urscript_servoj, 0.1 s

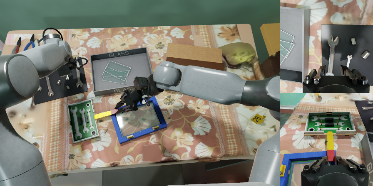R joints 29 60 -83 90 60 -16 -41, 425 117 39, -16 65 -74, 97 24 0, 20. L joints -61 -78 149 -77 -3 -25 8, 632 314 45, 29 4 -96, -28 96 -4, 38. Camera 117 26 916, 41 -1 -91, -4 -100 0
servoj([0.5125, 1.0439, -1.4404, 1.5663, 1.0395, -0.2710, -0.7189]) # right
rq_move(199) # right
servoj([-1.0717, -1.3590, 2.6042, -1.3427, -0.0448, -0.4394, 0.1378]) # left
rq_move(146) # left

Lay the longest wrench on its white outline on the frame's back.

rq_move(255) # right
servoj([-1.0376, -1.3755, 2.6049, -1.2943, 0.0398, -0.4879, 0.1003]) # left
rq_move(148) # left
